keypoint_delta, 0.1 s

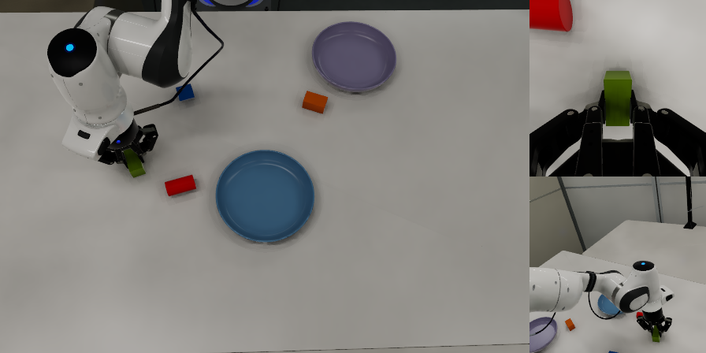R -258 839 407, 0 100 0, -93 0 -37, 28. Camera 859, 2 91 40, 100 -2 0

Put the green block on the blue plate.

R505469498474501489525501510
